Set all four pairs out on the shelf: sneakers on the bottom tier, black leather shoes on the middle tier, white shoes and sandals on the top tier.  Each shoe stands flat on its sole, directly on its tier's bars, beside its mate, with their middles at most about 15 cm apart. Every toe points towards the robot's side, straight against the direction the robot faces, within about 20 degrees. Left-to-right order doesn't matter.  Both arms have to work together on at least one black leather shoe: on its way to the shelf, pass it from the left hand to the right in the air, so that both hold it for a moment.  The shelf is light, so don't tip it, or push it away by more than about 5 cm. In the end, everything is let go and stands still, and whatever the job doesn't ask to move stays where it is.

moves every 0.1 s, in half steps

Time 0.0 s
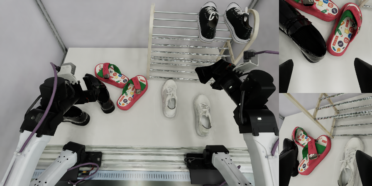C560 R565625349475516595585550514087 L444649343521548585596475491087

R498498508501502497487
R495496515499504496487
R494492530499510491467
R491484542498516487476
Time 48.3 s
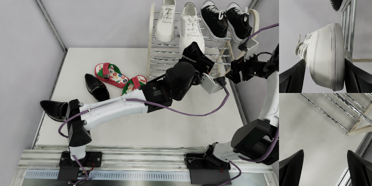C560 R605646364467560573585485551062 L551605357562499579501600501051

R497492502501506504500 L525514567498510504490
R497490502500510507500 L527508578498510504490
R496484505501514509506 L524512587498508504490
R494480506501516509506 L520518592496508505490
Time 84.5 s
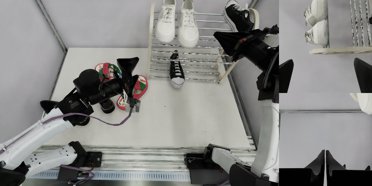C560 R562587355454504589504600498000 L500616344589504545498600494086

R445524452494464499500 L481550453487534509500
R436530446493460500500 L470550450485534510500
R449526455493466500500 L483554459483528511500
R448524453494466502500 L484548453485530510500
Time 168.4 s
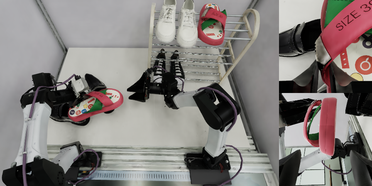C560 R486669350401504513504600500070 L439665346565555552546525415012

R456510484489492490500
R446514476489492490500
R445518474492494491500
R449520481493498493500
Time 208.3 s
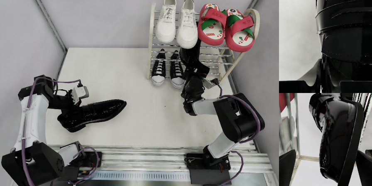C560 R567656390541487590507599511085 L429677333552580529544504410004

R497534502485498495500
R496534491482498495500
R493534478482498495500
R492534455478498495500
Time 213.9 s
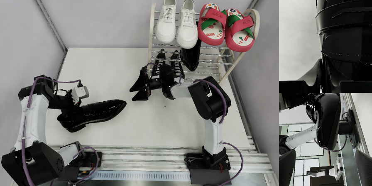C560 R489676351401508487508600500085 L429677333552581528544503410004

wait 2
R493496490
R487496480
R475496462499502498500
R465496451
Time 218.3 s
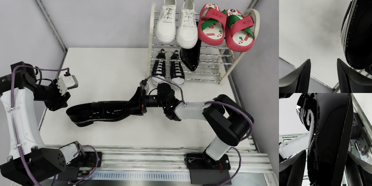C560 R482669328401512505512599503054 L419657334537585537550516415035

R561522505498542487490 L484504501499502510500
R567514507498546489490 L484504501498500508500
R566506514502550492490 L489502502499500506500
R580512512499558491490 L492502503
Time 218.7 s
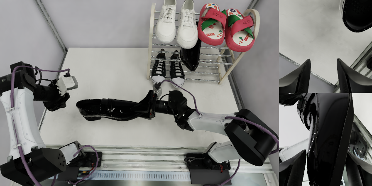C560 R493667325404513526515599503054 L417657334534586537549517415035

R584508512500562493490 L497502502
R581504518499564496490
R582510523498566497490
R582514523494566499490
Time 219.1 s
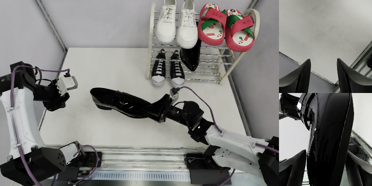C560 R504662324413509548513599505054 L417657334533587537549517415035

R582516527493566500490
R586516532494566502490
R588516536494568502490
R590518539495570503490
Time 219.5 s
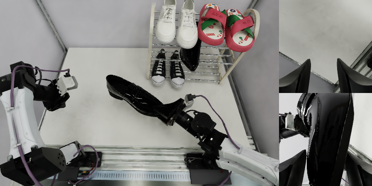C560 R517657324429502570508600506054 L417657334533587537549517415035

R593520539495570503490
R597520542493570504490
R602520543492570503490
R606520541492570503490
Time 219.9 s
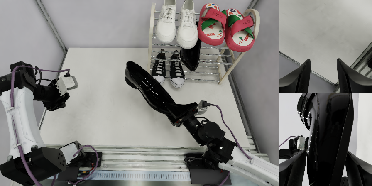C560 R529653326450495586502600507054 L417657334533587537549518415035

R603522537492568503490
R576530532491554497490
R567534530489548495490
R559538528488542493490
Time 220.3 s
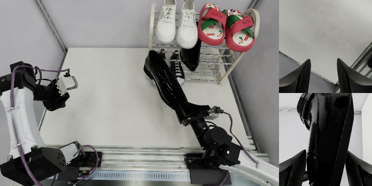C560 R539650328469492595497600508054 L417657334533587537549518415035

R552532521491536494490
R546526520492532496490
R536526519491528494490
R531528518490524492490
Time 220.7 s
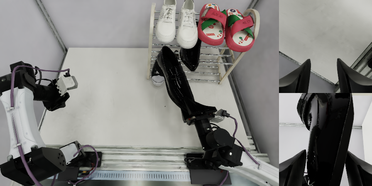C560 R547650329483491598495600508054 L417657334533587537549518415035

R527526516490522492490
R519524514492518491490
R514518515493516493490
R511512517493514493490
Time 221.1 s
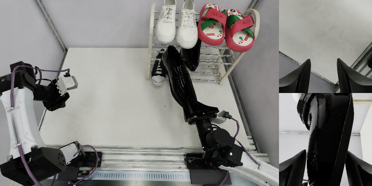C560 R550650330489492599496600507054 L417657334533587537549518415035

R510508519493514493490
R508504519494512494490
R507502517495510496490
R503496512496508498490
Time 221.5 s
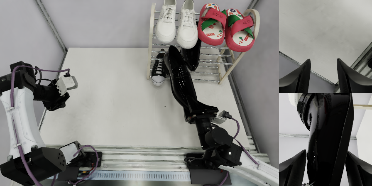C560 R551652332492494599498600506054 L417657334533587537549518415035

R501494509497506499490
R500494507
R500494507
R500494507
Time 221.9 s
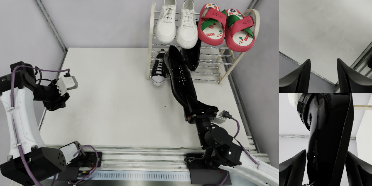C560 R551652332493494600499600505054 L417658334533587537549517415035

R500494507
R503496505
R504496502
R506496501
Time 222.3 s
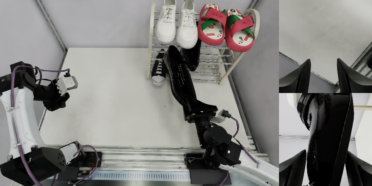C560 R550651333493495600499600505054 L417657334534587537549517415035

R504498499
R503498501
hold
hold
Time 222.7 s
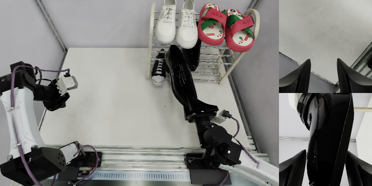C560 R551651333495495600499600505054 L417657334534587537549517415035

hold
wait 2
R496498505499498498490
R492494510499496496490
R489492512498494494490
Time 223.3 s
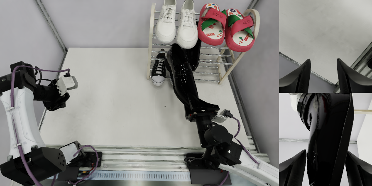C560 R552649334497495600498600505054 L417657334534587537549517415035

R481496515496492491490
R477496515496490491490
R475494516493490490490
R477492520495492492490
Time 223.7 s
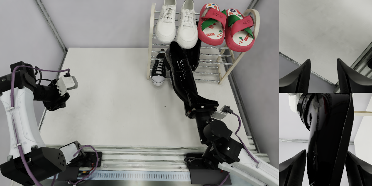C560 R551648337496497600502600503054 L417657334534587537549517415035

R479490519495494492490
R480494520495494492490
R483494521496494493490
R484492523496496493490
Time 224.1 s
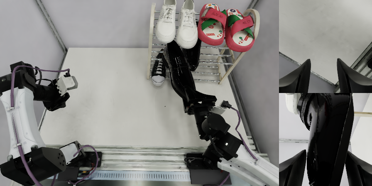C560 R549646340495500600505600501054 L417657334534587537549517415035

R485490524496496493490
R485488524497496495490
R485488524497496495490
R489480517503496501490
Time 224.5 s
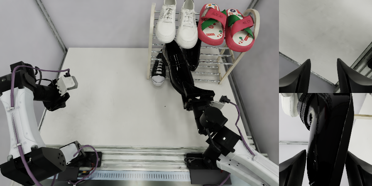C560 R548646344496504600509600497054 L417657334534587537549517415035

R488470508508496504490
R489472502510496508490
R492474503511498505490
R492478503511498505490
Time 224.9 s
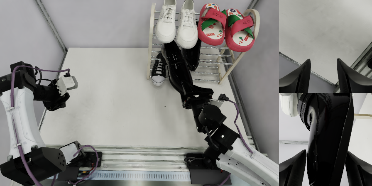C560 R547645345495504600509600497054 L417657334534587537549517415035

R492482505511500505490
R492486505509500503490
R491494508510502501490
R489500509509502499490
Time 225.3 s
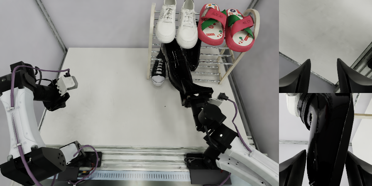C560 R546643346495500600506600500054 L417657334534587537549517415035

R490504511511504498490
R494506509511506498490
R494510509509506499490
R494514506508506497490
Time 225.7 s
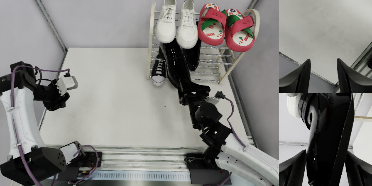C560 R545643349497498600507600502054 L417657334534587537549517415035

R496516505506506498490
R496516505506506498490
R496516505506506498490
R494516509505506497490
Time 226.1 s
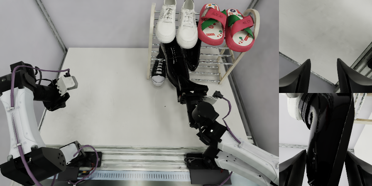C560 R544643351500496600506600504053 L417657334534587537549517415035

R492518510505506497490
R490518511505506497490
R490518511505508497490
R489516512505508497490
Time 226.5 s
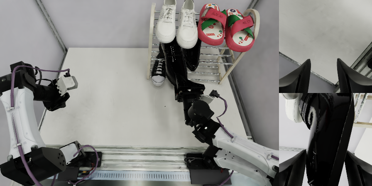C560 R542644354503495600507600505053 L417657334534587537549517415035

R488512515505508497490
R487508520505510497490
R487500523504510499490
R480490535506512501490
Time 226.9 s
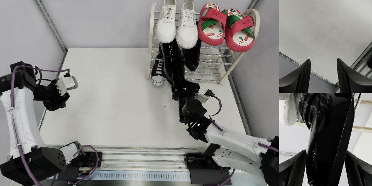C560 R540648358508496600510599504053 L417657334534587537549517415035

R475478545508514502490
R471474562509516503490
R472478574508518502490
R479482566506516501490
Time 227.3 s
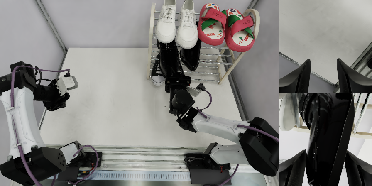C560 R534647369515494599509599505053 L417657334534587537549517415035

R487484571506514501490
R495488573504514499490
R497490572504512499490
R497500576501510497490
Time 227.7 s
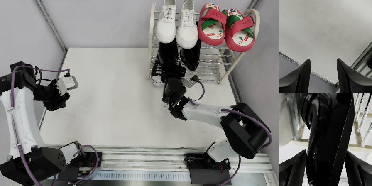C560 R532646381522493597508600506053 L417657334534587537549517415035

R497502576499508496490
R498506573
R499512568
R496526545497496495490
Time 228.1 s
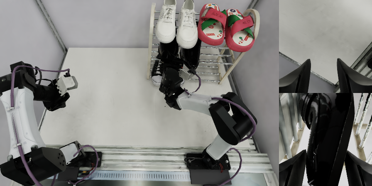C560 R534646393528493596508600505053 L417657334534587537549517415035

R493534529495492496490
R489538512496492498490
R488536503497492499490
R490538499498494501490
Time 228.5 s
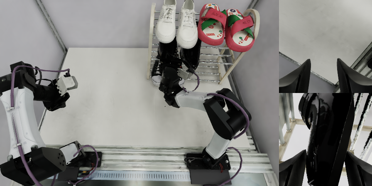C560 R533652396527495596510599503053 L417657334534587537549517415035

R493542497498494501490
R497544495
R497546492497494499490
R501544490497496499532
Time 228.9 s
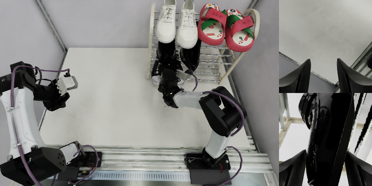C560 R532655397526495596509600503054 L417657334534587537549517415035

R502542489496496498532
R502534489496496498530
R502546489491496494500
R501556490486498490500
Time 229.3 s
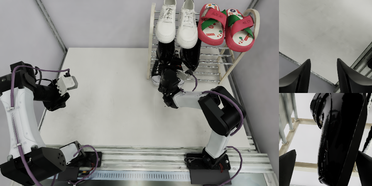C560 R532652397526491596504600509085 L417657334534587537549517415035

R502560492485498488500
R498562479482498488500
R498564468480498487500
R494558447481498489500
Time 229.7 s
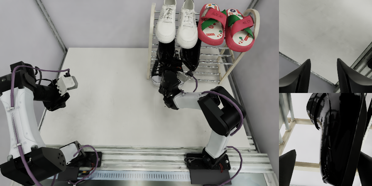C560 R533655396526492596505600507085 L417657334534587537549517415035

R493542431482498490500
R488530410483498492500
R493528406483500492500
R503540424481504489500
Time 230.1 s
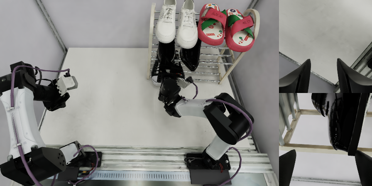C560 R530653385523493597500600507085 L417657334534587537549517415035

R506552436478504485500
R510558446478506481500
R509564448477504479500
R507562452477504479500
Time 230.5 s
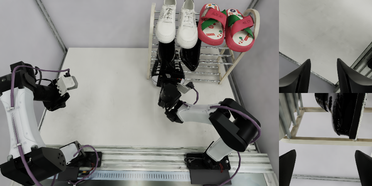C560 R530652378524494597498600507085 L417657334534587537549517415035

R507560460479504478500
R507558464479502478500
R507560467477502477500
R510560467479502475500
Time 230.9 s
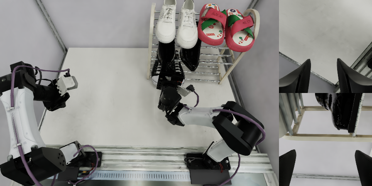C560 R529652374524495597497600506085 L417657334534587537549517415035

R507560467480502477500
R508564468480502477500
R507560474480502477500
R508554480481502479500
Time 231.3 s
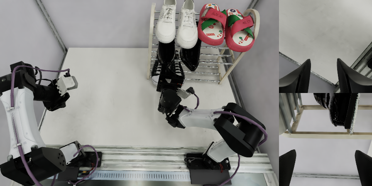C560 R529653372525496597498600505085 L417657334534587537549517415035

R508552483483502478500
R507554486482502476500
R507556486482500476500
R506556487482500476500
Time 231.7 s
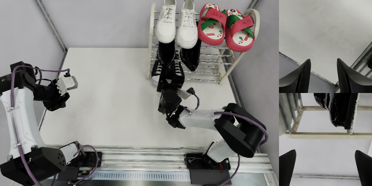C560 R530654371525496597499600504085 L417657334534587537549517415035

R504552488483500478500
R502538492485500481500
R502526496488500486500
R503516498493500490500
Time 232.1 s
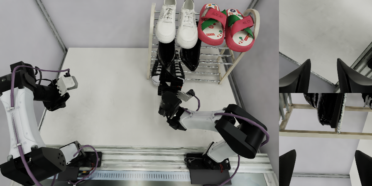C560 R530658370525500597505600499085 L417657334534587537549517415035

R503510501496502493500
R501508502
hold
hold
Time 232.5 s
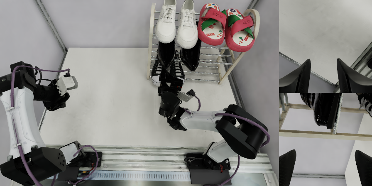C560 R531660369525501597508600497085 L417658334534587537549517415035

hold
hold
hold
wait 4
R498496501
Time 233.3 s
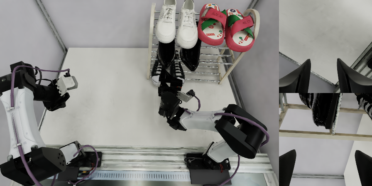C560 R531660370525501597509600496085 L417658334534587537549517415035

R498494501
R498494501
R498494501
R498494501
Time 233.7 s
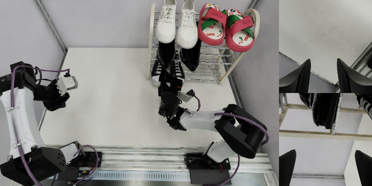C560 R531660370525501597509600497085 L417658334534587537549517415035

done
